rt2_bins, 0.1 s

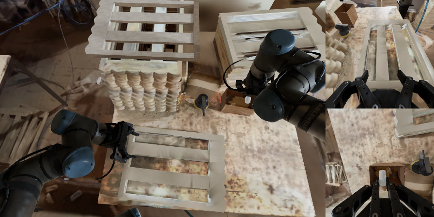R 579 -121 132, -2 -11 -99, 17 98 -12, 22. L 353 338 83, -3 -58 -81, -100 5 0, 87. Camera 194 203 829, 40 4 -91, 5 -100 -2

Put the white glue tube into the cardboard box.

0 127 128 128 128 128 127 255 128 128 128 128 128 128 1
